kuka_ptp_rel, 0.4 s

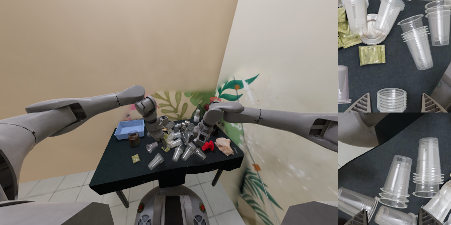R joints -2 -64 -83 -118 -26 8 70, 360 -160 156, 25 11 -96, 40 89 21, 64. L joints -3 43 77 -102 -127 76 50, 336 75 177, 15 -16 -97, -72 -70 1, 64. Base. Camera -117 25 698, 86 0 -50, 0 -100 0

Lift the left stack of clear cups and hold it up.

R: GRIP(64.6)
L: PTP_REL {A1 0.66, A2 -0.08, A3 0.39, A4 0.26, A5 1.36, A6 0.47, A7 -0.44}
L: GRIP(63.3)
SET_base({forward 0.6, left 0.1, turn_left -0.02})
